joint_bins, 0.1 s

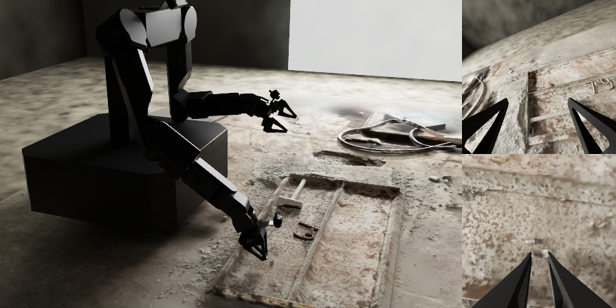R joints -33 23 51 -34 -49 2 27, 510 -300 36, 44 7 -90, 16 -99 -1, 26. L joints -4 -11 -5 105 -6 -2 -33, 442 233 296, 93 2 -37, -10 -95 -30, 99. Camera 911 -1661 879, -33 88 -34, 94 35 0

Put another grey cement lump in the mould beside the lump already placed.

127 126 128 133 128 130 126 0 128 128 128 128 128 128 128 252
